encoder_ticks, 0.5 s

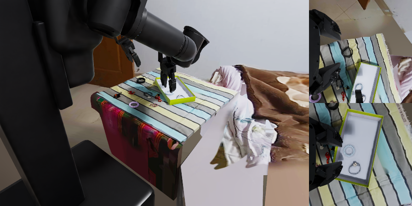R joints -62 -23 78 -71 -143 18 -73, 494 -62 48, 9 2 -100, -38 -92 -5, 52. L joints -59 46 -60 -90 106 65 44, 505 200 119, 33 -12 -94, -34 -94 0, 78. Camera -368 -674 622, 65 54 -54, 64 -77 0
1340,1791,2937,1237,420,2248,1216,52,1376,2573,1369,1023,3259,2790,2547,78

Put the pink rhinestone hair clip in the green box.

1404,1693,2925,962,396,2027,1111,47,1376,2573,1369,1023,3259,2790,2547,77
